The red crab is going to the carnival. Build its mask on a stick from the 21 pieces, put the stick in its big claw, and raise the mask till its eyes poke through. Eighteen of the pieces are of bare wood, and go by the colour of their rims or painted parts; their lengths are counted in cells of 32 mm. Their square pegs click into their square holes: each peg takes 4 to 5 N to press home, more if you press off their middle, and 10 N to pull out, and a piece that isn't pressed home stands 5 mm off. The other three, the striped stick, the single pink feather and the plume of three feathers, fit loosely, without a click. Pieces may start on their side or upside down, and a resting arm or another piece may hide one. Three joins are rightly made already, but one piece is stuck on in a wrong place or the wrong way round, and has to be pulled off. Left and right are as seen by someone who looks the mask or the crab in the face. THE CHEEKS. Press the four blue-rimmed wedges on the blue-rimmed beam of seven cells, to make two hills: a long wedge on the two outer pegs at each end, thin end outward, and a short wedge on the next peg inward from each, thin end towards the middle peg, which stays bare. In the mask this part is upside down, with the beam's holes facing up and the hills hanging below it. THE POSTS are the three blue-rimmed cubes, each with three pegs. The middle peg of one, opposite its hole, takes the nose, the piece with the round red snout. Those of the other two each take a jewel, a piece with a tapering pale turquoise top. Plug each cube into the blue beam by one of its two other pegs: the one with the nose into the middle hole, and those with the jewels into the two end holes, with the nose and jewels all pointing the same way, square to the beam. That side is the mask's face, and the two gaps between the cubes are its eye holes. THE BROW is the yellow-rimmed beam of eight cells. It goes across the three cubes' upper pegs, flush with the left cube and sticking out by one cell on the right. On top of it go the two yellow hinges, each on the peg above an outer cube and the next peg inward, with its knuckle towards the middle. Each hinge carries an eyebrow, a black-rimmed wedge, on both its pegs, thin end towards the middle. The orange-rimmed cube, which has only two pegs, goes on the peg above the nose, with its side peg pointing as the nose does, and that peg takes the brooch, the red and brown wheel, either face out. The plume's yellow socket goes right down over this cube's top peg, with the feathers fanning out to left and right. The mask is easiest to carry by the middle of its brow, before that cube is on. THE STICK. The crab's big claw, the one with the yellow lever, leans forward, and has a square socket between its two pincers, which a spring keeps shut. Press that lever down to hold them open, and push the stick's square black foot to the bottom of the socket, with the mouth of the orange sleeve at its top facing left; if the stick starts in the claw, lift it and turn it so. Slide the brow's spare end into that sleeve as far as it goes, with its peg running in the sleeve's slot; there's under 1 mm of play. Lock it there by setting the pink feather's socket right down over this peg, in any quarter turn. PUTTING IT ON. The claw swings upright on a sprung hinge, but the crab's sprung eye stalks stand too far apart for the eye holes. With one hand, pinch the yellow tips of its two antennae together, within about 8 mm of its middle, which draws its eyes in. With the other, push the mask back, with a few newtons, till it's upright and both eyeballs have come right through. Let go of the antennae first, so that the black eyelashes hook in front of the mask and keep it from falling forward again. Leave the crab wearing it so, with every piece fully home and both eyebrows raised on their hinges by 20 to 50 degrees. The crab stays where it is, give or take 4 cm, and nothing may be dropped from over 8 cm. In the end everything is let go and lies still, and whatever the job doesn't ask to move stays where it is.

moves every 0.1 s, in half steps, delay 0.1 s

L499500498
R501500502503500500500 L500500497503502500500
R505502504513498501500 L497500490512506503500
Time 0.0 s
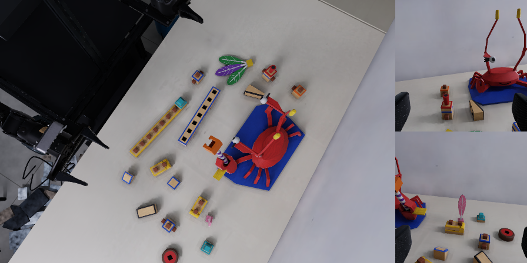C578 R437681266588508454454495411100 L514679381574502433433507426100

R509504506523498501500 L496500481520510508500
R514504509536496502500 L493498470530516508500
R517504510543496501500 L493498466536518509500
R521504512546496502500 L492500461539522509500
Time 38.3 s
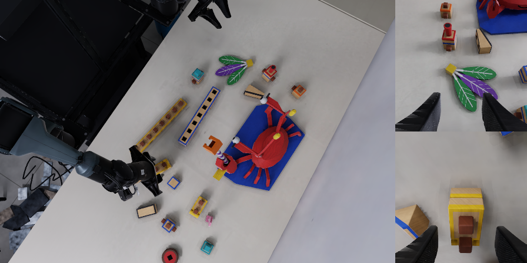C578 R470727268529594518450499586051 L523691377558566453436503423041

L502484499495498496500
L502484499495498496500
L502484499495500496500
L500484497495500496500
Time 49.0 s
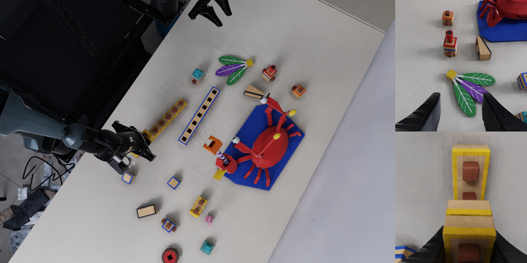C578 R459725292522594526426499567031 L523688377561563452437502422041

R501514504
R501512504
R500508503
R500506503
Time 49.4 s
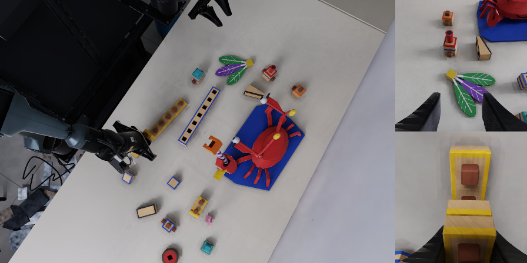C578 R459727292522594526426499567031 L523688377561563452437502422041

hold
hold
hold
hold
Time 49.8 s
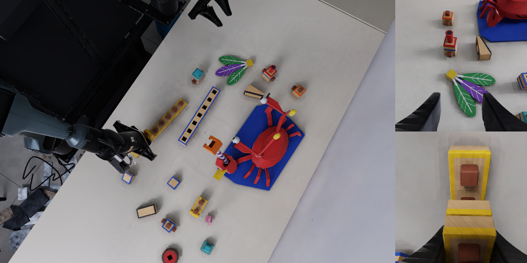C578 R459728293522594526426499567031 L523688377561563452437502422041

R501502502
R501504502498498501490
R501506502
R503506500
R503504500
hold
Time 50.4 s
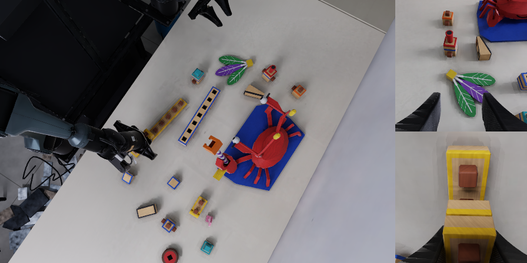C578 R459729293521594525425499567031 L523688377561563452437502422041

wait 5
R502502499
R502504499
R500506500
R500508500
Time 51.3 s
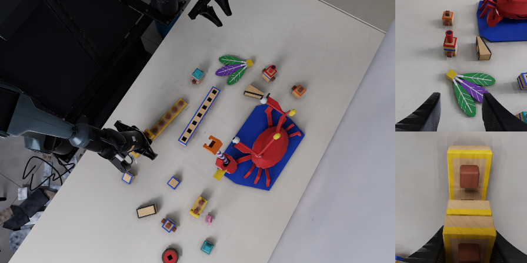C578 R460729293521594525425499567031 L523688377561563452437502422041

R499508498
R497508500
R497506500
hold
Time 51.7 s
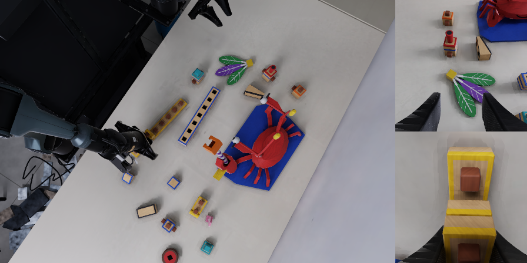C578 R460731293522594525425499566031 L523688377561563452437502422041

hold
hold
hold
R493508500
R490514500500498503490
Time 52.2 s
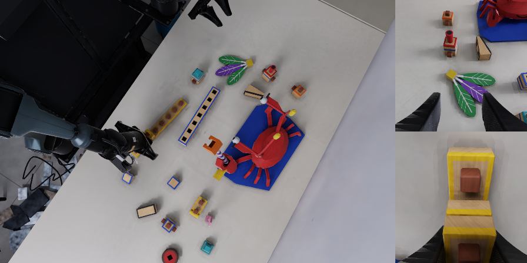C578 R460731293522594525425500566031 L523688377561563452437502422041

R486518501501498504490
R483522500500498507490
R480526502499496508490
R477528502500496510490
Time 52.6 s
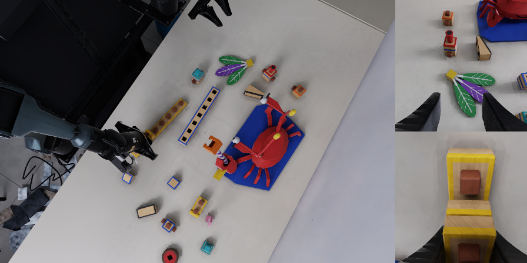C578 R460732293522594525425500567031 L523688377561563452437502422041

R477526499497498507490
R478522501498498504490
R480520500
R483520500502498503490
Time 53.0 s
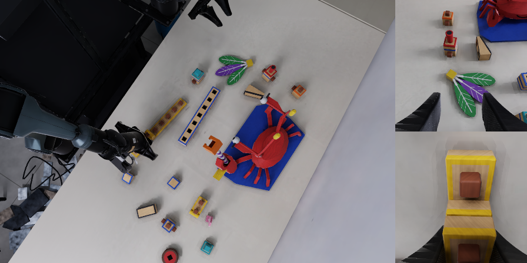C578 R460732293523594525425500566031 L523688377561563452437502422041

R483520500503498508490
R483520500504496512490
R478520501499498516490
R481518501496498515490
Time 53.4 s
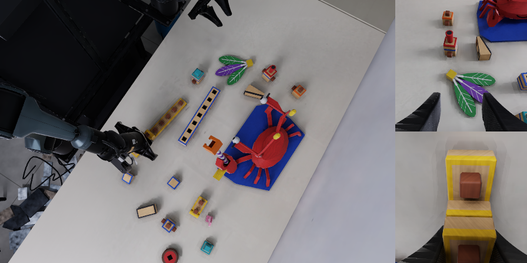C578 R460732293523594527425500566031 L523688377561563452437502422041

R482520498494498512490
R478522501494498509490
R486514501498498504490
R493506500501500502490
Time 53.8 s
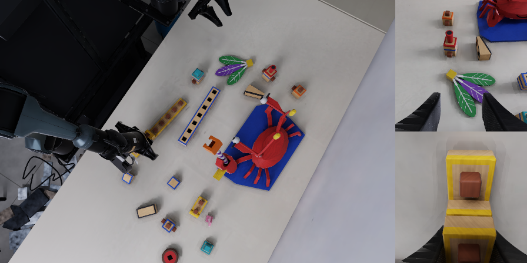C578 R460732293522594525425499566031 L523688377561563452437502422041

R497502500
R500498500500500500490
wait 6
R500500500500500500514
R500500500500500500512
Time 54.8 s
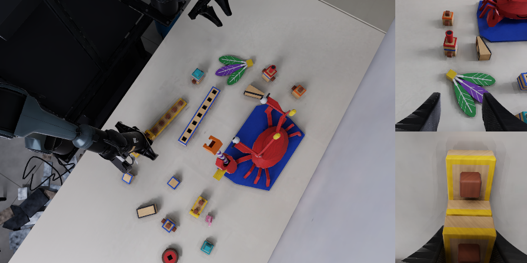C578 R460732293522594525425499566032 L523688377561563452437502422041

R500500500500500500510
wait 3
R498498501
R497496500
R496488498
R496478495
R493460490
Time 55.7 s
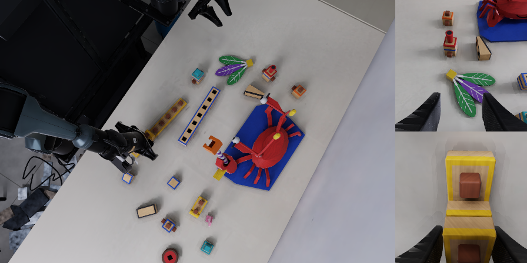C578 R459732293522594525425500566042 L523688377561563452437502422041

R489446485499496498500
R490440483495490494500
R490440480490484490500
R494448477485476486500
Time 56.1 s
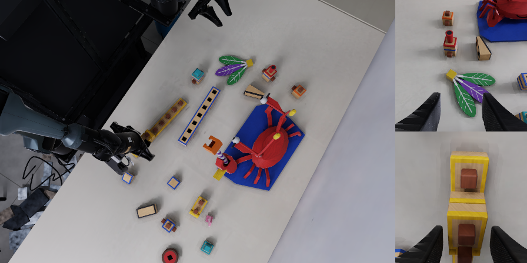C578 R457724291523594524422502563042 L523688377561563452437502422041

R499456474481470484500
R511464470478464484540
R518468467476460483540
R528470463476458483526
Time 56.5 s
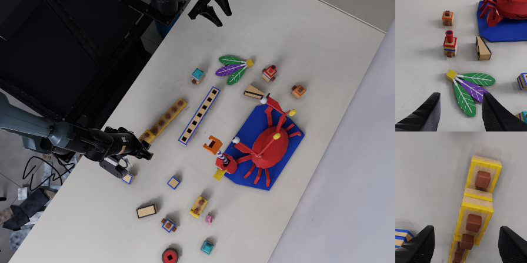C578 R457720288526595520414512550067 L523688377561563452437502422041

R534474461475458486507
R540476456475458489500
R542482455474460491500
R542488452474460494500
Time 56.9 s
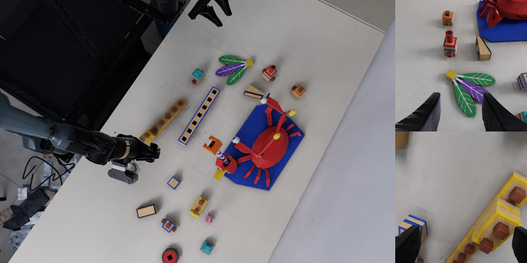C578 R464716281529595514406526524083 L523688377561563452437502422041

R542490452475458496500
R544492451475458496500
R545494450473458497500
R546494447473458497500
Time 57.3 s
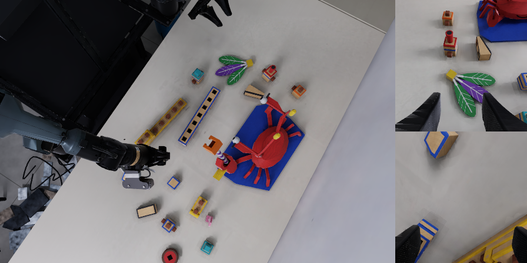C578 R470716276529595509404529502083 L523688377561563452437502422041

R548494446473460497500
R546496445473460500500
R546496445473460500500
R545498443473458500500
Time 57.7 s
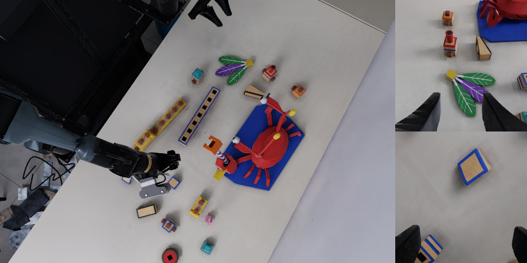C578 R479717267528596502408528474083 L523688377561563452437502422041

R544498441473458500500
R544498441472458503500
R544500441472460503500
R543500440472460503500
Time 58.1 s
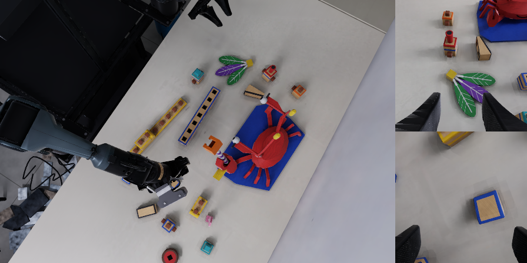C578 R486718259528596496417522449083 L523688377561563452437502422041

R542502438472460503500
R542502438471460504500
R541502436471460504500
R538502440474462504500
